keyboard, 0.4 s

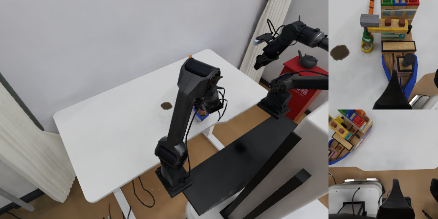R 451 609 784, -16 95 26, 84 -1 54, 49. L 199 762 673, 7 74 67, 99 1 -11, 56. Camera 932, 0 77 64, 100 0 0

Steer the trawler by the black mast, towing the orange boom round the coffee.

L> d1 f10 s1 e1
